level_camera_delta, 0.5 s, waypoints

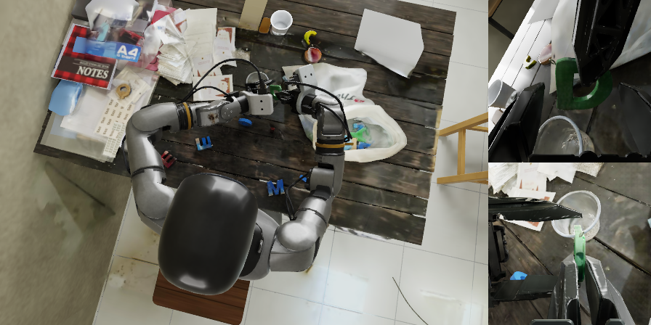R 100 704 307, -59 63 50, 80 39 45, 6. L 82 709 313, 80 38 46, 18 58 -80, 56. Camera 800, 0 99 16, 100 0 0

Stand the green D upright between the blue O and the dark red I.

R500500500500500500494 L468487483498499502501
